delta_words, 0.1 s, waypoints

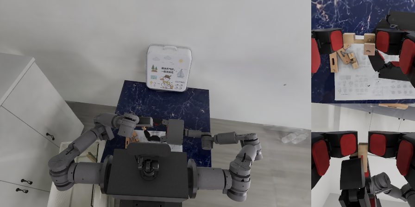R -77 1208 542, -98 13 14, -12 16 -98, 2. L -91 1167 554, 6 94 35, 100 -3 -9, 43. Camera 1333, 1 84 54, 100 -1 0

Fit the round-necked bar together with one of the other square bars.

R down 1 near 1 tipaway 0 close 2 L right 5 near 4 tipnear 8 cw 2 close 10
